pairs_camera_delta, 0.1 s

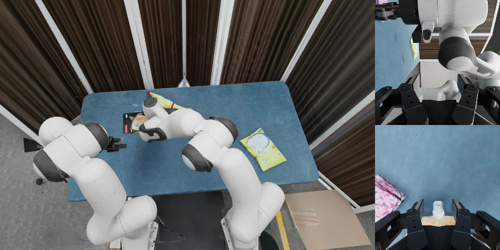R -173 52 1378, 1 49 87, -89 41 -21, 45. L -320 90 1124, 100 -8 4, 0 -48 -88, 60. Camera 1262, 0 -48 -88

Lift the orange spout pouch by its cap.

R: position x=-3 y=-2 z=+6 rotation rx=+0.8 ry=-1.1 rz=-0.5 grip=-1 | L: rotation rx=+0.1 ry=+0.0 rz=+0.0 grip=-1
